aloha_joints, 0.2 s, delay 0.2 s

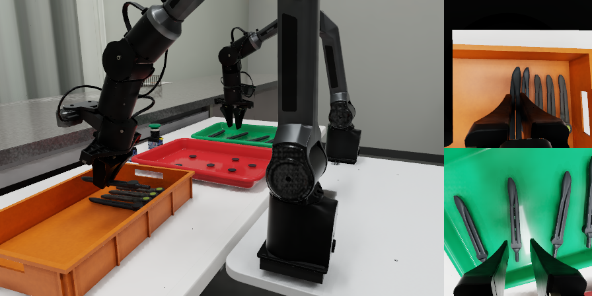R joints 0 108 -72 -9 63 111, 338 -323 60, -2 -12 -99, -96 26 -1, 27. L joints -3 97 -52 -1 26 -10, 356 277 67, 39 2 -92, 8 -100 2, 12. Camera -89 745 293, 39 -88 -27, -91 -41 0
[-0.047, 1.698, -0.906, -0.015, 0.448, -0.172, 0.12, 0.000, 1.883, -1.260, -0.155, 1.104, 1.944, 0.27]

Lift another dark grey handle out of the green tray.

[-0.048, 1.701, -0.901, 0.018, 0.415, -0.187, 0.00, 0.002, 1.887, -1.254, -0.196, 1.094, 1.949, 0.28]
